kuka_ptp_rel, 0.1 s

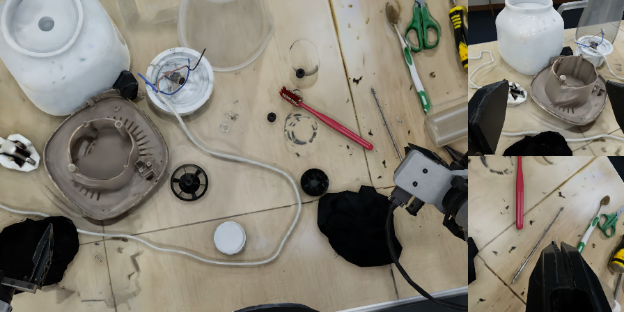R joints 18 -72 -4 -30 27 21 13, 263 -237 95, 73 25 -63, 63 -60 49, 2. L joints 2 26 62 -36 -11 54 -73, 228 282 171, 90 -35 -27, -35 -93 5, 80. Camera 113 30 964, 20 -3 -98, -14 -99 0

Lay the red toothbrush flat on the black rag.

R: PTP_REL {A1 -4.91, A2 -0.35, A3 2.49, A4 0.10, A5 1.71, A6 3.84, A7 0.75}
R: GRIP(28.2)
